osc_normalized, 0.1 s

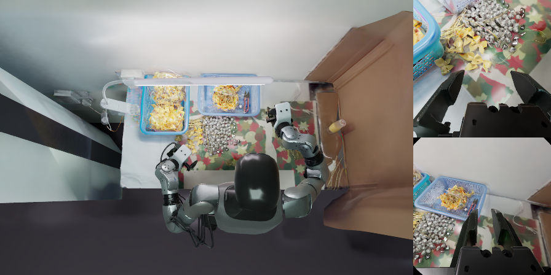R 353 -93 183, 82 26 -51, 30 -95 -1, 22. L 168 223 39, 52 -46 -72, -66 -75 0, 82. Camera 2 133 1129, 22 2 -98, 8 -100 0

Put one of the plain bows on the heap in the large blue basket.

[0.000, 0.000, 0.000, 0.000, 0.000, 0.000, 0.47, 0.002, 0.011, -0.002, 0.003, 0.006, 0.004, -1.00]
